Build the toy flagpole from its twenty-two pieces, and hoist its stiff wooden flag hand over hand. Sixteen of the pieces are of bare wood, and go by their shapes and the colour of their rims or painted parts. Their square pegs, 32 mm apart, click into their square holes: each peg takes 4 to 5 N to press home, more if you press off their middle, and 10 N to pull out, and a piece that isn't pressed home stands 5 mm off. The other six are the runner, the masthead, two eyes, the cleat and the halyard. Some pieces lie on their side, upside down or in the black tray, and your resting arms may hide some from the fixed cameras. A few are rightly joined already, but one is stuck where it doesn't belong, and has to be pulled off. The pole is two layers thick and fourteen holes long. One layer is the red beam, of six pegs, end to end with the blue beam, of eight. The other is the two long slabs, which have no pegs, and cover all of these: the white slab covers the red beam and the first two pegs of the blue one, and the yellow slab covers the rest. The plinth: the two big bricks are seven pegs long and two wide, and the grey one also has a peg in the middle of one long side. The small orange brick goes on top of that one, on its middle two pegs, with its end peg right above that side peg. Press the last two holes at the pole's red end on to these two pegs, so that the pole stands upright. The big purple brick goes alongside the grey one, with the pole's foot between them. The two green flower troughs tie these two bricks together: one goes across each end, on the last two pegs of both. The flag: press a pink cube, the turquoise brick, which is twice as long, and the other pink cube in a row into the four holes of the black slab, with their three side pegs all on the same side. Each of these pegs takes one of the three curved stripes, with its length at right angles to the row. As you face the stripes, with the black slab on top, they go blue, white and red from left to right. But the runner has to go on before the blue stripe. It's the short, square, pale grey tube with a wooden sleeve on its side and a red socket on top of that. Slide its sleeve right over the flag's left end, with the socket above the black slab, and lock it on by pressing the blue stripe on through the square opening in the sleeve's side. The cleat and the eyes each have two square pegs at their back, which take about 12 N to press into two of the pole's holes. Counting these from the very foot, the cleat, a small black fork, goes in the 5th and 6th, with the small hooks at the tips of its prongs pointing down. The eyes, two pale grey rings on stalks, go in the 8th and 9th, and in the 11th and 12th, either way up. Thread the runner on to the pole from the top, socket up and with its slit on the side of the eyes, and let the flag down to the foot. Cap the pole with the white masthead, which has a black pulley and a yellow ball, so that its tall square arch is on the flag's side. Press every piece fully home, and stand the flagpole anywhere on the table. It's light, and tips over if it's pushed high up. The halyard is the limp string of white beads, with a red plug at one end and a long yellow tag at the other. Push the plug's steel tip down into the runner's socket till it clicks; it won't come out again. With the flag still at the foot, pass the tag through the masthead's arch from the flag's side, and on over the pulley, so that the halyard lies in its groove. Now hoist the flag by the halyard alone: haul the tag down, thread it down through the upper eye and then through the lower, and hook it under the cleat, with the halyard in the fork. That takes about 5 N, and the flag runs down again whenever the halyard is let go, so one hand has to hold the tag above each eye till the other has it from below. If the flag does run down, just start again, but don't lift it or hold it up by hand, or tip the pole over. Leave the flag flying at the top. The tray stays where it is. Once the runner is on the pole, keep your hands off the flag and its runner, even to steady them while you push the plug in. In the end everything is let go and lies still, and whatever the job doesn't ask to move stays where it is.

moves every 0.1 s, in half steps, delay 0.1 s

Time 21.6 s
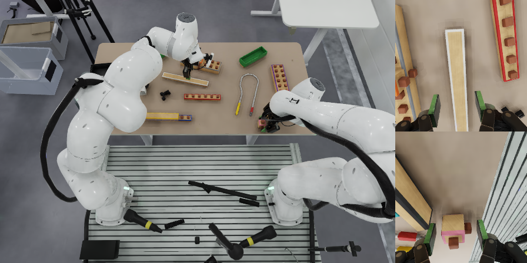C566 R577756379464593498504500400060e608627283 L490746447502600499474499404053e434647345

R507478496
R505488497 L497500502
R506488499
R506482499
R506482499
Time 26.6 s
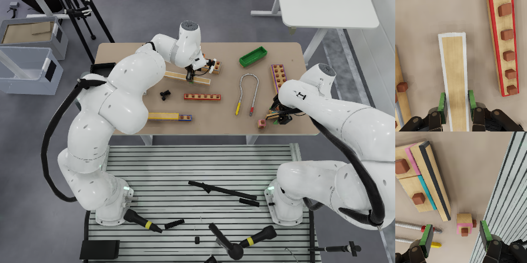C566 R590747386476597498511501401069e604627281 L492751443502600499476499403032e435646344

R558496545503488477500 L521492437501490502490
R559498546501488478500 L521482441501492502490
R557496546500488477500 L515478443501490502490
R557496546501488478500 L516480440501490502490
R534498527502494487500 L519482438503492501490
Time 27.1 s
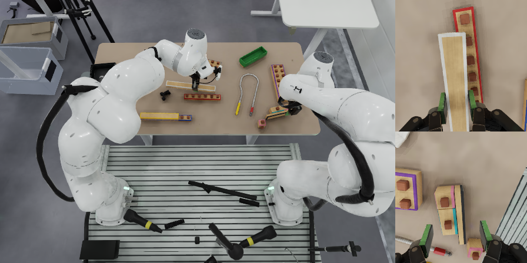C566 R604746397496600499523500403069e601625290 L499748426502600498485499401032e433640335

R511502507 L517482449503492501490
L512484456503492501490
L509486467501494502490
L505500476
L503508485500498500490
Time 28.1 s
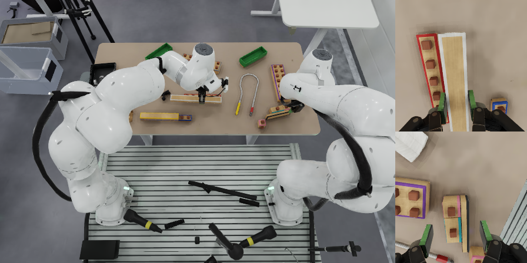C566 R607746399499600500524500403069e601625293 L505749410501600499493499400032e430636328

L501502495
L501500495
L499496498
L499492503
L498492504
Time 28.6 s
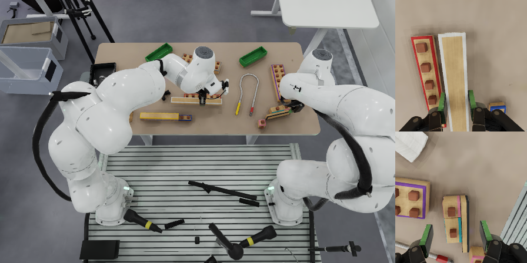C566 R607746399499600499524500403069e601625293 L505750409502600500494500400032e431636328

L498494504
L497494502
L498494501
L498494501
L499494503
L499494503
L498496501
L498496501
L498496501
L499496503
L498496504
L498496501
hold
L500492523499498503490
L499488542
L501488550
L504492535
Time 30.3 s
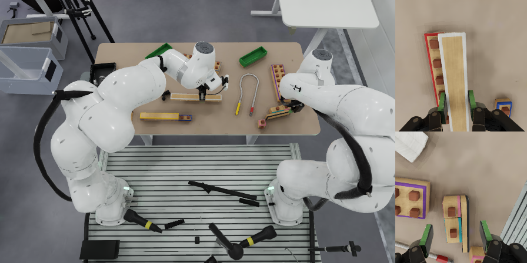C566 R607746399499600500524500403069e601625293 L505748414501600500495500400032e432637329

L504494523
L502496515
L499504510
L501512506
L501514509
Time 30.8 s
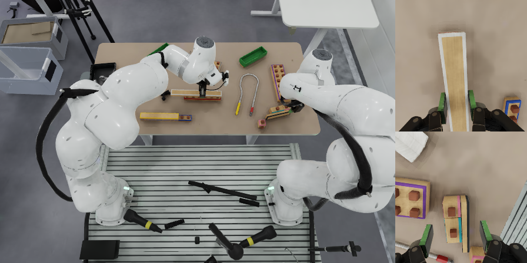C566 R607746399499600500524500403069e601625293 L505748418501600500495500400032e434639332

L502514511
L502512508
L502510508
L503506505
L502500503
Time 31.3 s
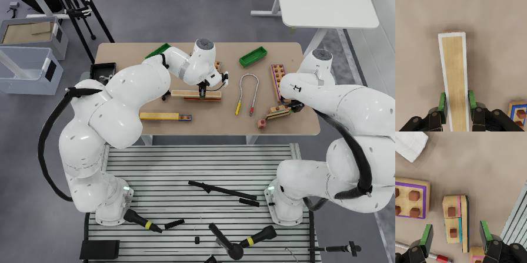C566 R607746399499600500524500403069e601625293 L505751420501600500495500400032e435640333

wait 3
L501504502
L501510502
L501512502
L501512502
L500512500
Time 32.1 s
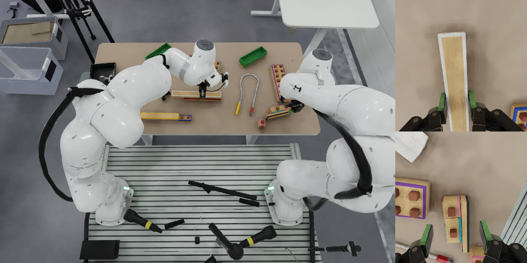C566 R607746399499600499524500403069e601625293 L505753420501600499495499400032e436641333

L500514500
L501514502
L501514502
L501518502
L501522502
L501526502
L501530502
L501534502
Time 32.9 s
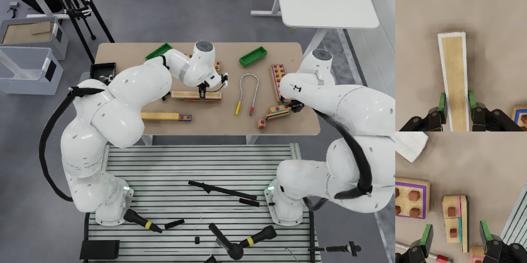C566 R607746399499600499524500403069e601625293 L505754420501600499495499400032e436641334

L501536502
L501540502
L501542502
L500500500
hold
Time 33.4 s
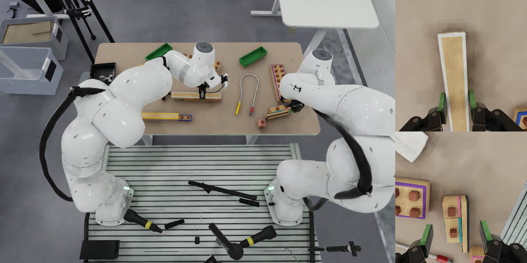C566 R607746399499600499524500403069e601625293 L505756420501600499495499400032e436641333

L499500498
hold
L496464481
L495428464
L491430441
L484464433
L487496434
L492488438
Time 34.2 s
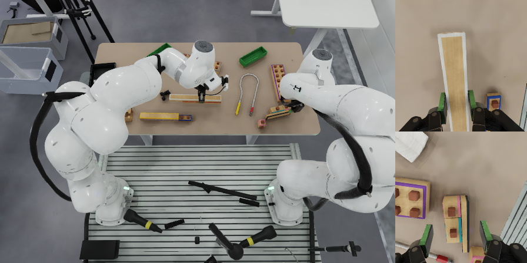C566 R607746399499600499524500403069e601625293 L504744407501600499495499400032e427634326

L490474434
L488476435
L488482435
L489484442
L491484449
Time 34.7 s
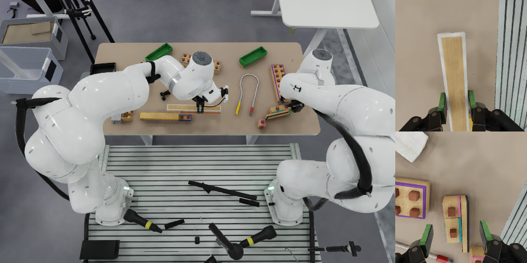C566 R607746399499600499524500403069e601625293 L502740390501600499495499400032e417628319

L493486460498500501490
L495494480
L496506486
L498512485
L499514482
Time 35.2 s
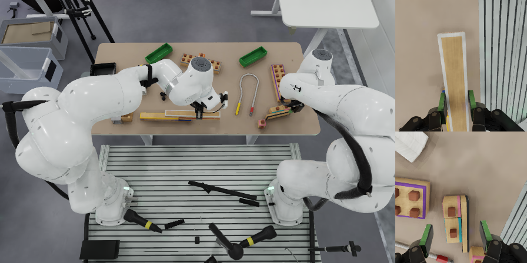C566 R607746399499600499524500403069e601625293 L501738383500600498495498400032e412627317

L496508486
L496506489
L498506489
L498508489
L497508490
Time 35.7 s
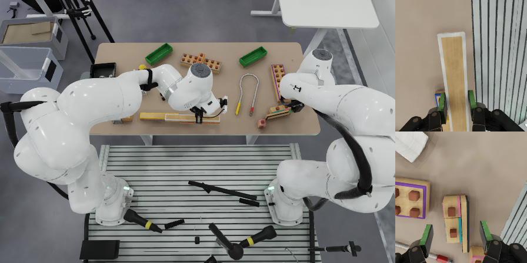C566 R607746399499600499524500403069e601625293 L500741379501600498495498400032e411626316

L499504494
hold
hold
hold
hold
hold
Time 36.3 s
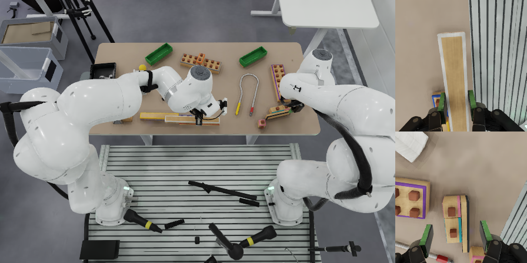C566 R607746399499600499524500403069e601625293 L500742378501600498495498400032e412626316

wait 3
L523504516
L548508535
L561512541
L548522530
L530522520
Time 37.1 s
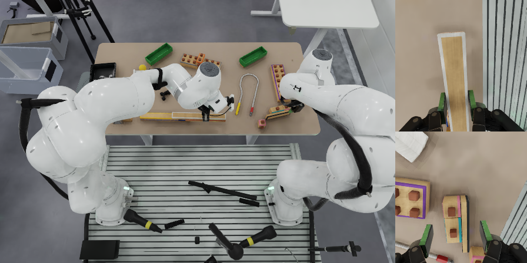C566 R607746399499600499524500403069e601625293 L509744384500600499495499400032e420629319

L521522516
L522520515
L520514511
L515512510
L511510507
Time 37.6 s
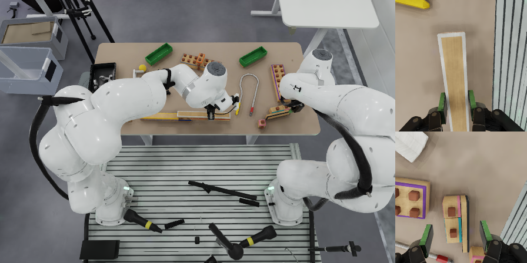C566 R607746399499600499524500403069e601625293 L514748388500600499495499400032e428632321

L505512504
L503514501
L498518501
L501516502
L501510502
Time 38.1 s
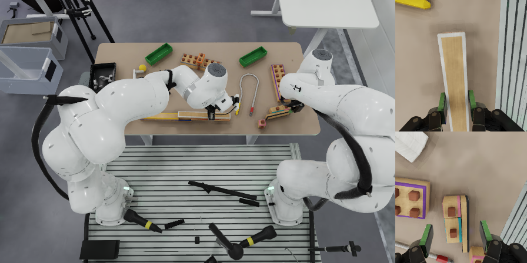C566 R607746399499600499524500403069e601625293 L514751388500600499495499400032e429633322

L503504501
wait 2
L502502499
L503504501
L500504500
L498506501
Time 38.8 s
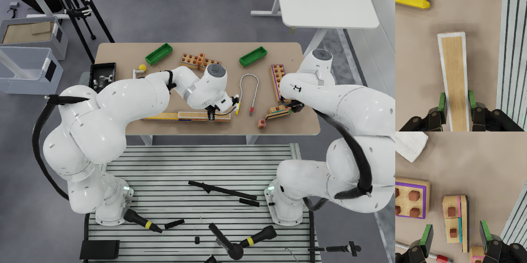C566 R607746399499600499524500403069e601625293 L515752388501600498495498400032e430634322

L498508501
L498512501
L500514500
L500512500
L500510500
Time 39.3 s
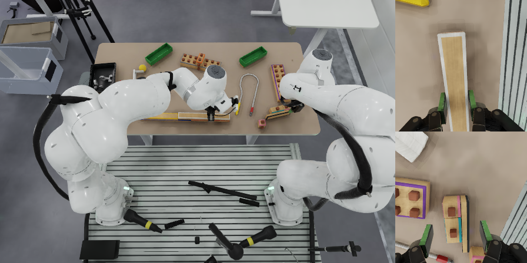C566 R607746399499600499524500403069e601625293 L514754388500600498495498400032e431634322

L500512500
L502512499
L502516499
L500516500
L500520500
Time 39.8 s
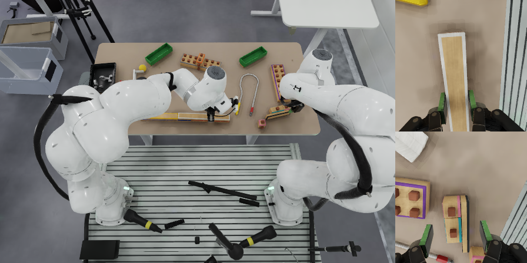C566 R607746399499600499524500403069e601625293 L514755388500600498495498400032e431634323

L500524500
L500528500
L500532500
L500536500
L500538500
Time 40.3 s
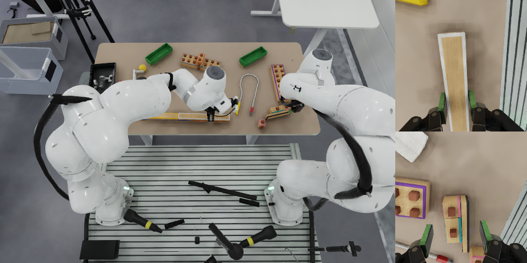C566 R607746399499600499524500403069e601625293 L514756388501600498495498400032e431634323

L500500500
hold
L500490500
L500490500
L497494499
hold
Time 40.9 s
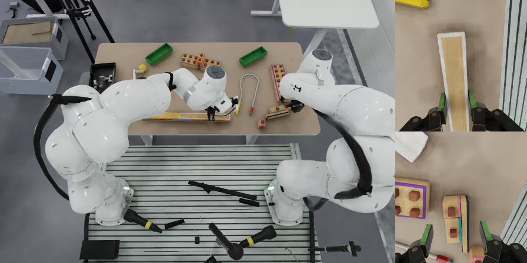C566 R607746399499600499524500403069e601625293 L515755388501600498495498400032e431634323

hold
hold
hold
R497522499
R497540499500502500500
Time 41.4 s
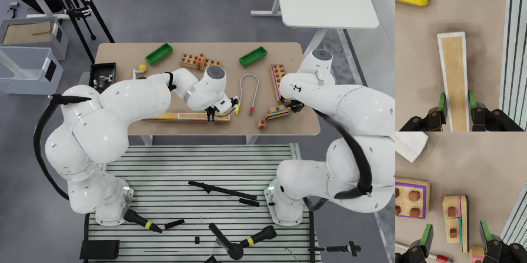C566 R607746399499600499524499403069e601625293 L514755388501600498495498400032e431634323

R497544502
R497532502
R498522501
R499522498
R498520501
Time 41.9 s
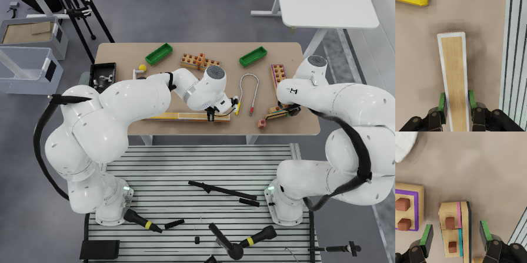C566 R607755398499600499523499403069e602624299 L514755388501600498495498400032e431634322

R498512501
R498510501
R498514501
R498516501
R498516501
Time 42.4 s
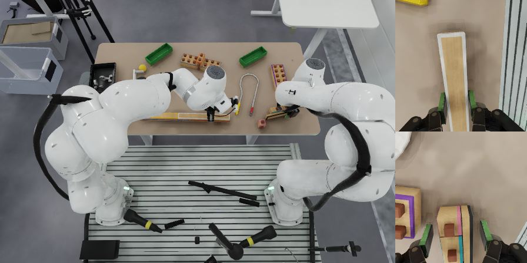C566 R607758398499600499523499403069e602624302 L514755388501600498495498400032e431634322

R498508501500502500460
R500502500500502500460
R500500500500500500460
R500500500500500500460
R500500500500500500460
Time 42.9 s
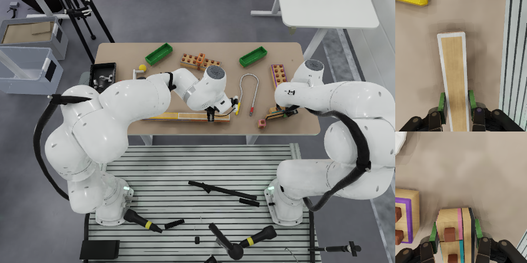C566 R607760398499600499523499403049e602624303 L514755388501600498495498400032e431634322

R500500500500500500460
R500500500500500500460
hold
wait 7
R497470502503502501490 L500500500500500500518
R493442504504506502490 L500500500500500500518
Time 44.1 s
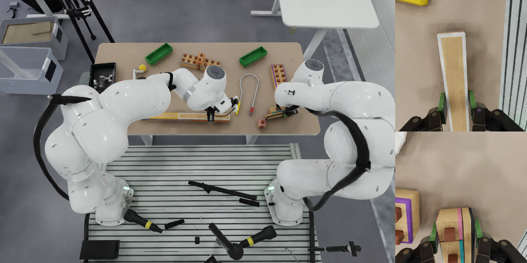C566 R606759399499600499522499403048e602624302 L514755388501600498495498400032e431634322

R489420502502508503490 L500500500500500500518
R475444505504520507490 L502500499499500498513
R465472516507530512490
R462490515508530514490 L503472501
R469488514508526514490 L502442503
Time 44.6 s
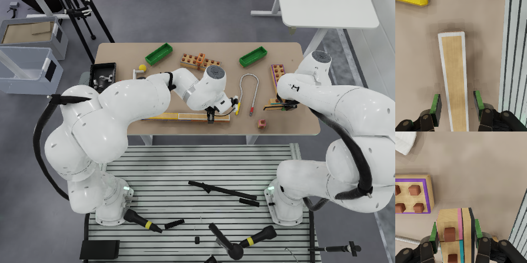C566 R601746401493600504504505400048e601625293 L514754388501600498495498400050e430634322

R474488511508520509490 L499434503
R472488512506522510490 L507448519501488495500
R469486514505528513490 L521460536504478486500
R474488511506520510490 L520468535504482486500
R471486510507520512490 L517468534500480484500
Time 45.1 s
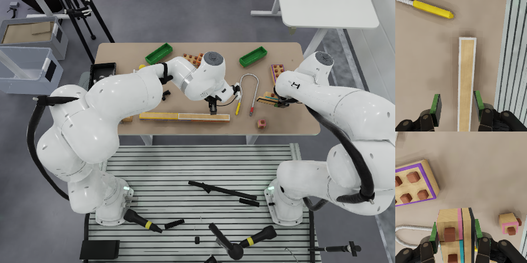C566 R594743405484598512481509402048e601625291 L517739394507600500505500400050e426632321

R466486513506530518490 L526466540501474481500
R476488510504520511490 L518476536501484486500
R477490511503518512490 L518476531499484487500
R469486514503528517490 L527468538498476480500
R474488511503518512490 L518472536499484487500
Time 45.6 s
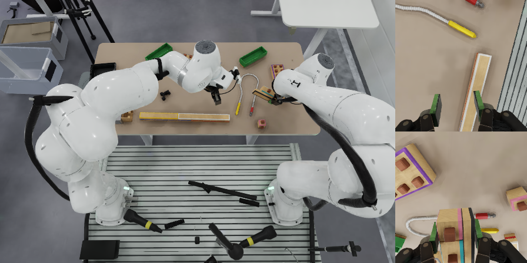C566 R587740408475595520459508409048e601626289 L521731403521598504524498403050e424631322

R476488510503518512490 L516476532497484488500
R471486514503526517490 L528470539496476481500
R474488511503518512490 L520474539498484485500
R475490508501518513490 L516478535496484486500
R470486513502526520490 L528468539495476480500
